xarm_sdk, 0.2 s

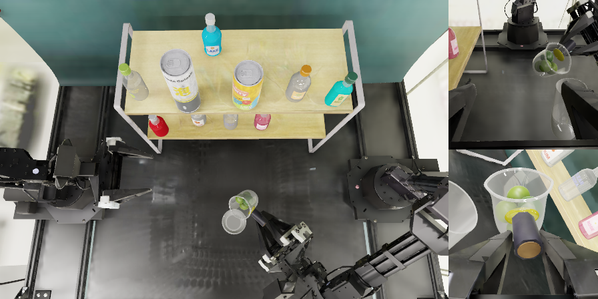R -101 -85 195, 77 62 -15, 50 -44 74, 20. L 1 178 290, 1 -100 -5, -100 -1 1, 68. Camera -117 -4 894, 27 2 -96, 0 -100 -2
right.set_servo_cartesian([-100.7, -85.4, 195.4, 101.5, -40.7, 121.4])
right.set_gripper_position(252)
left.set_servo_cartesian([0.7, 177.9, 290.4, 169.6, -86.8, -79.2])
left.set_gripper_position(850)

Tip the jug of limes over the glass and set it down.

right.set_servo_cartesian([-106.3, -82.8, 204.1, 101.6, -42.4, 122.0])
right.set_gripper_position(0)
left.set_servo_cartesian([0.7, 177.9, 290.5, 168.3, -86.9, -77.9])
